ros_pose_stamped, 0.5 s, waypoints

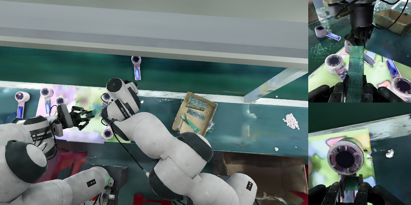R 437 192 43, 1 -1 -100, -18 -98 1, 28. L 344 363 122, 42 -72 -56, -87 -50 -1, 28. Camera 170 4 1181, 25 2 -97, 8 -100 0
right_pose: {position: {x: 0.4374, y: 0.1918, z: 0.0427}, orientation: {x: 0.996, y: -0.088, z: 0.007, w: 0.006}}
right_gripper: {position: 0.0278}
left_pose: {position: {x: 0.3443, y: 0.3626, z: 0.1225}, orientation: {x: 0.763, y: -0.443, z: 0.408, w: 0.233}}
left_gripper: {position: 0.0284}

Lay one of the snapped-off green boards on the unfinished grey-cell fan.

right_pose: {position: {x: 0.4389, y: 0.1958, z: 0.0424}, orientation: {x: 0.996, y: -0.086, z: 0.003, w: 0.000}}
right_gripper: {position: 0.0001}
left_gripper: {position: 0.0000}
